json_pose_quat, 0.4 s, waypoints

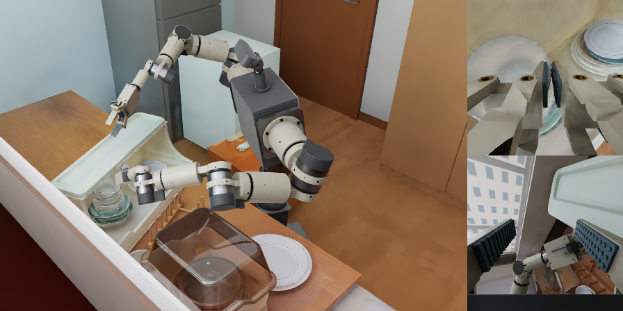R 663 15 386, 58 70 -41, -12 -42 -90, 68. L 661 55 177, 23 -73 -64, -97 -18 -14, 5. Base. Head -8 56. Camera 664 1539 1271, -24 -79 -56, -96 29 0
{"right": {"position": [0.663, 0.015, 0.386], "rotation": [0.493, -0.812, 0.214, -0.226], "gripper": 0.068}, "left": {"position": [0.661, 0.055, 0.177], "rotation": [0.217, 0.679, -0.601, 0.363], "gripper": 0.005}, "base": [0.000, 0.000, 0.000], "head": [-0.137, 0.976]}

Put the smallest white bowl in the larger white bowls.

{"right": {"gripper": 0.070}, "left": {"position": [0.661, 0.053, 0.158], "gripper": 0.000}, "head": [-0.135, 0.976]}
